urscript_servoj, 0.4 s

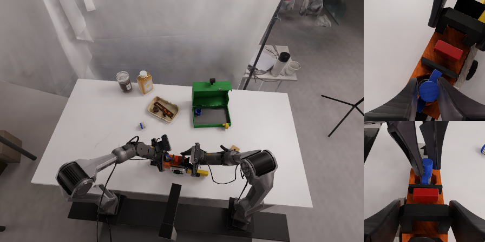R joints 42 102 -27 -70 -53 23, 201 -19 100, 9 88 -46, 99 -10 0, 52. L joints -39 81 -39 -39 27 62, 209 59 104, 20 -51 -84, -94 -35 -1, 19. Camera -150 -30 1059, 51 2 -86, 6 -100 1
servoj([0.7320, 1.7869, -0.4762, -1.2192, -0.9275, 0.3949]) # right
rq_move(122) # right
servoj([-0.6809, 1.4201, -0.6824, -0.6859, 0.4706, 1.0858]) # left
rq_move(207) # left

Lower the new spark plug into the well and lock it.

servoj([0.7323, 1.7869, -0.4763, -1.2192, -0.9276, 0.3941]) # right
rq_move(227) # right
servoj([-0.5489, 1.5296, -0.7954, -0.7859, 0.7462, 1.5814]) # left
rq_move(255) # left
